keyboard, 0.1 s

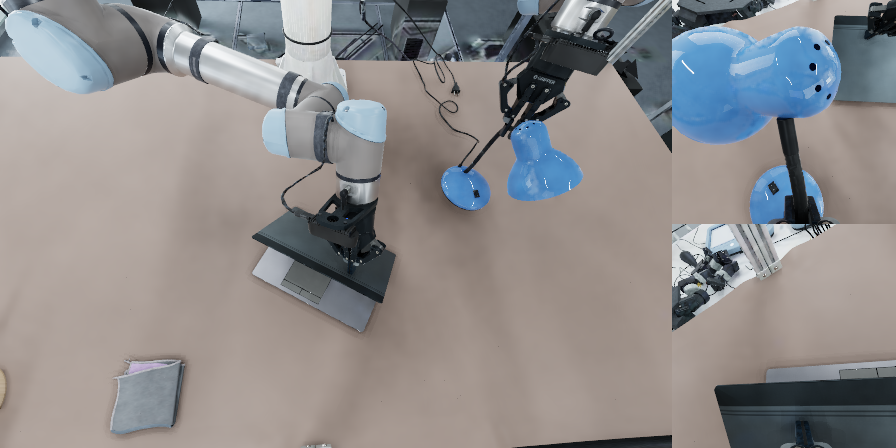R 60 573 164, 3 86 -51, -86 28 43, 0. L 382 434 421, -17 91 -39, -92 0 39, 13. Camera 704, 4 91 42, 100 -5 0

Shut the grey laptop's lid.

R> a2 f4 s4 L> x13
